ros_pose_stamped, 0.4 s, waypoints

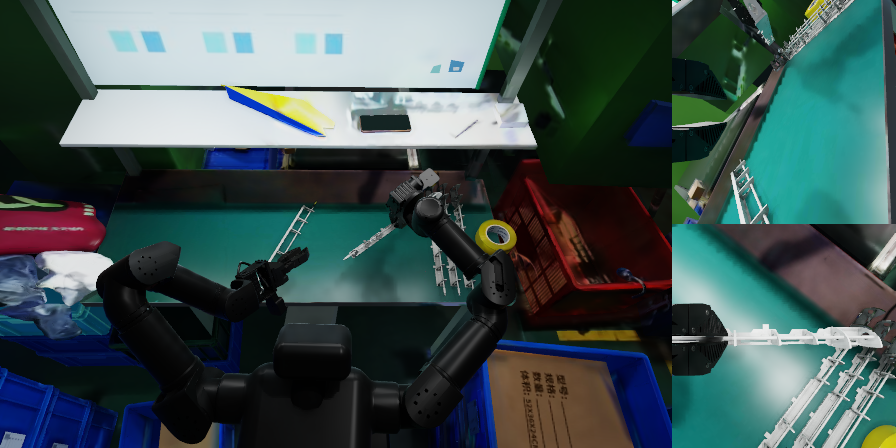R 597 -246 171, 28 -1 -96, -72 -66 -20, 5. L 477 64 155, 76 -52 -39, 28 81 -52, 26. Camera -148 -44 1255, 56 0 -83, 3 -100 2
right_pose: {position: {x: 0.5968, y: -0.2460, z: 0.1713}, orientation: {x: -0.902, y: 0.409, z: -0.130, w: 0.051}}
right_gripper: {position: 0.0054}
left_pose: {position: {x: 0.4771, y: 0.0639, z: 0.1545}, orientation: {x: -0.001, y: 0.834, z: -0.310, w: 0.457}}
left_gripper: {position: 0.0265}

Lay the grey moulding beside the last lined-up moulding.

right_pose: {position: {x: 0.6271, y: -0.3211, z: 0.1455}, orientation: {x: -0.972, y: 0.181, z: -0.146, w: 0.017}}
right_gripper: {position: 0.0000}
left_pose: {position: {x: 0.4714, y: 0.1285, z: 0.1288}, orientation: {x: 0.121, y: 0.894, z: -0.115, w: 0.416}}
left_gripper: {position: 0.0263}
